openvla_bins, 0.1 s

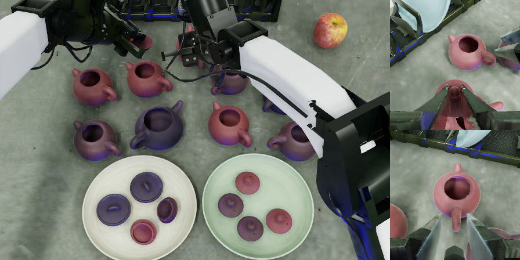R 10 -164 839, -19 -18 96, 97 -21 15, 26. L -108 -181 809, 53 -8 84, 69 61 -38, 12. Camera 724, 1 -52 -85

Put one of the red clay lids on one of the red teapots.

128 128 128 128 128 128 74 129 129 128 127 128 129 0
